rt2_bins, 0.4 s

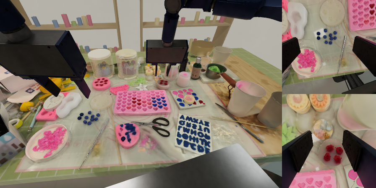R 582 -254 60, 31 -12 -94, -33 -94 1, 48. L 426 107 154, 24 -9 -97, -35 -94 0, 86. Base. Head -16 42. Camera 112 -15 385, 72 -20 -67, -28 -96 -1

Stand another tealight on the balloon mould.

0 134 133 125 127 126 124 114 128 128 128 128 128 128 0 128 128 128 128 128
